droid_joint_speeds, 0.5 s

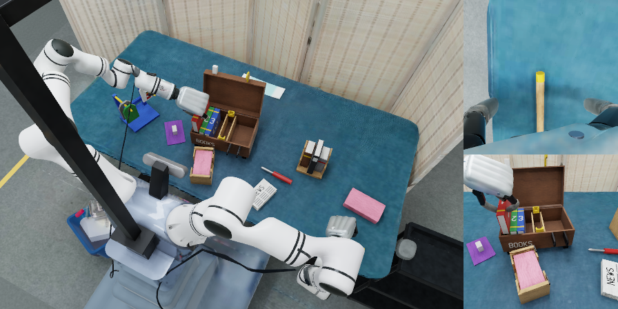R joints 0 -72 6 -79 -81 58 -37, 244 -522 32, 2 -17 -98, 99 13 0, 94, tips -5 70 143, -12 152 152, -15 87 76, -34 78 72, -51 80 66. L joints -57 -70 -19 -75 -30 -37 162, 426 102 158, 10 0 -99, 11 -99 1, 22, tips 1 94 120, 21 117 148, 21 87 84, 37 78 73, 54 80 67. Camera -237 -341 1155, 48 22 -85, 42 -91 1

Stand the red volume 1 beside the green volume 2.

[0.00, 0.00, 0.00, 0.00, 0.00, 0.00, 0.00, 0.03, 0.000, 0.000, 0.000, 0.000, 0.000, 0.000, 0.000, 0.000, 0.000, 0.000, 0.000, 0.000, 0.000, 0.000, 0.000, -0.09, -0.06, 0.10, 0.19, 0.03, -0.14, -0.19, 1.00, 0.000, 0.000, 0.000, 0.000, 0.000, 0.000, 0.000, 0.000, 0.000, 0.000, 0.000, 0.000, 0.000, 0.000, 0.000]
